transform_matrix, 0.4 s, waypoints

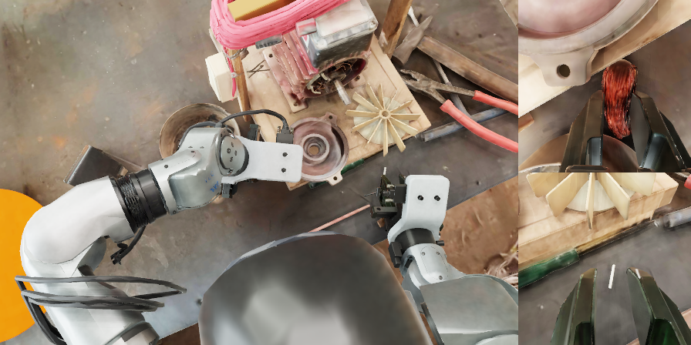R 150 -199 49, 78 -24 -58, -33 -94 -6, 20. L 238 -18 20, -5 -35 -94, -91 40 -10, 17. Camera 114 22 670, 18 -6 -98, -31 -95 0
right matrix: 0.527 -0.333 0.782 0.150 -0.240 -0.941 -0.239 -0.199 0.815 -0.062 -0.576 0.049; gripper: 0.020
left matrix: -0.414 -0.909 -0.045 0.238 -0.847 0.403 -0.346 -0.018 0.333 -0.105 -0.937 0.020; gripper: 0.017

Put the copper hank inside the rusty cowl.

right matrix: 0.526 -0.333 0.782 0.150 -0.240 -0.941 -0.239 -0.199 0.816 -0.062 -0.575 0.049
left matrix: -0.394 -0.919 -0.029 0.210 -0.870 0.383 -0.309 0.004 0.295 -0.096 -0.951 0.056; gripper: 0.000
